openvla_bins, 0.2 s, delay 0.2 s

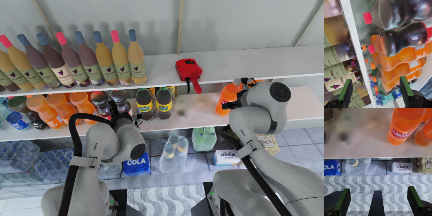R 366 -6 874, -3 13 99, 100 -9 4, 86. L -262 3 869, -51 -47 72, 4 83 56, 73. Camera 1116, -2 -57 -82

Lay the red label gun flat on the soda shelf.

128 128 128 128 128 128 255 148 122 127 126 101 168 217
